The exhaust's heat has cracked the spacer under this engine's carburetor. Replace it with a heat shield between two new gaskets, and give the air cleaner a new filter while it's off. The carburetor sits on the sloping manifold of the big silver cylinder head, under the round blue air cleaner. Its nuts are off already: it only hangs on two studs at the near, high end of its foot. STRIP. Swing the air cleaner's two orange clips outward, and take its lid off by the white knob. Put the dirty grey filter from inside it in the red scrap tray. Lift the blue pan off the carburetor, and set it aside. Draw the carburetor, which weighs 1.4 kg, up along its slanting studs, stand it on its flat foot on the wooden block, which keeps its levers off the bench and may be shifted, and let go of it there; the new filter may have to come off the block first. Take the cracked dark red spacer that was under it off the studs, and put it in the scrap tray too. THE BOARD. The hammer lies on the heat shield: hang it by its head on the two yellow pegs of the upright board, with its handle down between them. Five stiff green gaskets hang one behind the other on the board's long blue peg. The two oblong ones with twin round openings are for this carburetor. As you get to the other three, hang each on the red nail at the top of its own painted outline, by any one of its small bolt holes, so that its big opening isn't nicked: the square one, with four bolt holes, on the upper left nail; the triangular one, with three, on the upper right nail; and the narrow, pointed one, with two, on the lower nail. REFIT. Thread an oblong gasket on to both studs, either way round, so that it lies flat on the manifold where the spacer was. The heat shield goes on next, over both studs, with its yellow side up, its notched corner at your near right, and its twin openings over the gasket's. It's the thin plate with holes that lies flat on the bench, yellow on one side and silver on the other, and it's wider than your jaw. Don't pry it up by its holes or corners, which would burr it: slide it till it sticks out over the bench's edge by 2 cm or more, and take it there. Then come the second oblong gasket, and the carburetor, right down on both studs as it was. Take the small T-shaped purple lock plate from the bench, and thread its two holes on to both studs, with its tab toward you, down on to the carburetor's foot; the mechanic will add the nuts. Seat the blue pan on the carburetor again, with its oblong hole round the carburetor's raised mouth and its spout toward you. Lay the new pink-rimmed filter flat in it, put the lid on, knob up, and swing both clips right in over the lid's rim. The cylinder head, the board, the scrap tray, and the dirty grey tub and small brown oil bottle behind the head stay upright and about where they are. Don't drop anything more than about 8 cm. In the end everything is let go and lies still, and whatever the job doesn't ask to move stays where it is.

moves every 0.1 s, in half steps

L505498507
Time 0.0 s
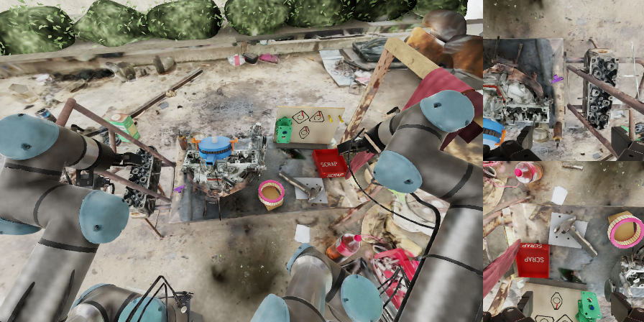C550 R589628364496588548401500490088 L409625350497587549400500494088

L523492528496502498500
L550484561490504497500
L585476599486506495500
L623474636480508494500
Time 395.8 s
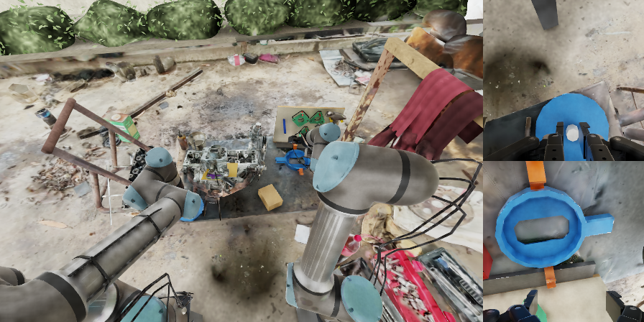C550 R572701444483580558403477504079 L433703357501600500403500526020

hold
hold
hold
hold
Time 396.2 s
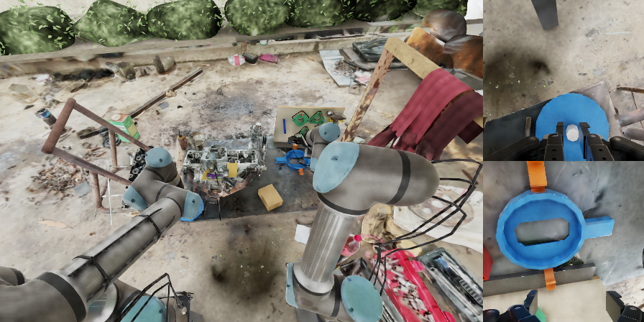C550 R571701444483580557403477503079 L433703357501600500403500526020

R500502500500498498500
R496512498495492491500
R493528491486480483500
R488544483477466472500
R483560472465450463500
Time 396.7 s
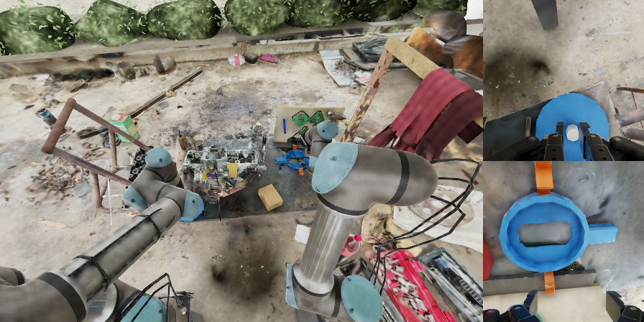C550 R571703443485584552401484497079 L433703357501600500403500526020

R478570460458436458500
R473572447450424453500
R472568435446416455500
R473560425444412456500
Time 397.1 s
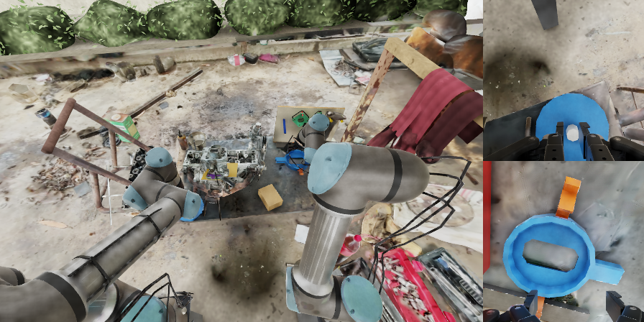C550 R568711437489594531405499470079 L433703357501600500403501526020

R475548421446412461500
R479536424449416467500
R482526432456428476500
R489516449466444483500
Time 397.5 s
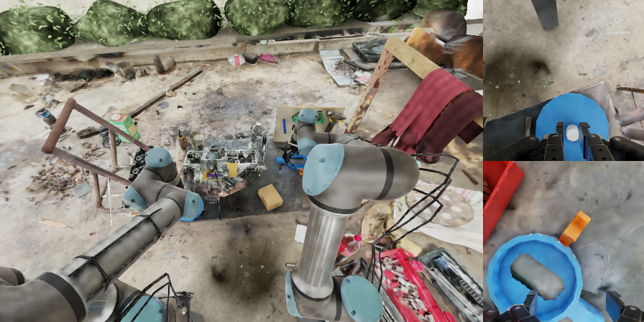C550 R565716428497600508421503439079 L433703357501600500403501526020

R493512465477464490500
R496508480486480495500
R499506490492490497500
R499506494496496500500
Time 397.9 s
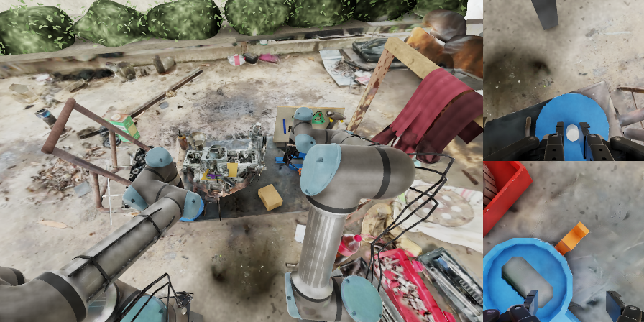C550 R564716425500600501429500430079 L433703357501600500403501526020

R500506498
R500504498
hold
hold
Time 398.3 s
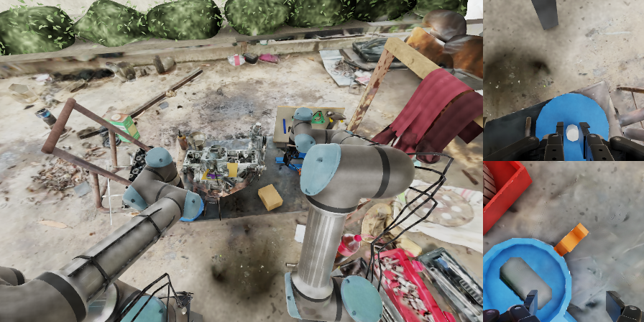C550 R564717425500600500429500429079 L433703357501600500403501526020

hold
hold
R500506502500500500470
R500512502500500500470
R500516502500500500460
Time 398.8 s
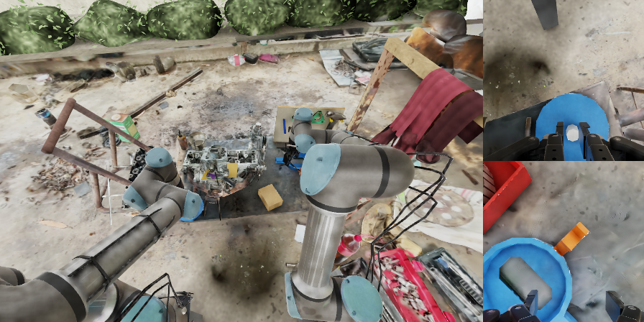C550 R564717425500600500429500429070 L433703357501600500403500526020

R500520502500502500460
R500528500500502500463
R500536500500502500477
R500532500500500498486
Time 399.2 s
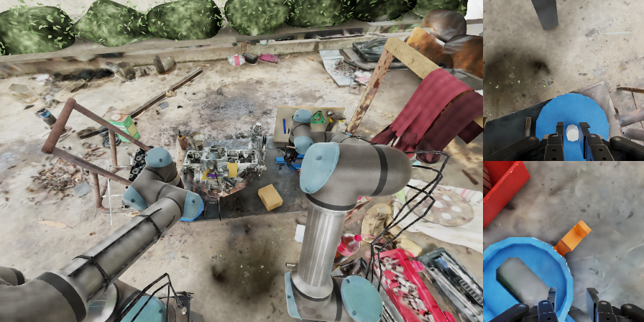C550 R564720425500600500429500430032 L433703357501600500403500526020

R500536500500500498488
R500538498
R500536498
R498534498
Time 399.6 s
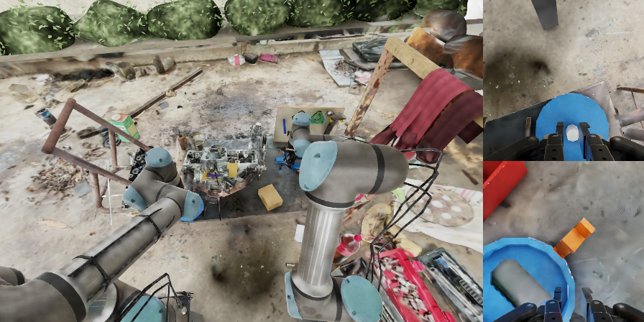C550 R565725425500600500428500430026 L433703357501600500403500526020

R498530498
R498522498
R498516498
R498510500
